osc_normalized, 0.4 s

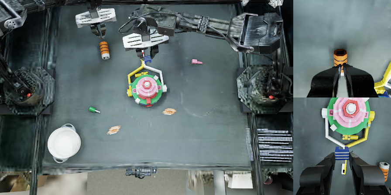R 95 -6 152, -15 -4 -99, -18 98 -1, 24. L 221 181 72, -23 -7 -97, 19 -98 2, 0. Camera -264 -1 990, 24 0 -97, -1 -100 0

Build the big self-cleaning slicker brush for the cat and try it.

[0.211, 0.058, -0.183, 0.000, 0.010, -0.070, 1.00, 0.000, 0.000, 0.000, 0.000, 0.000, 0.000, 1.00]
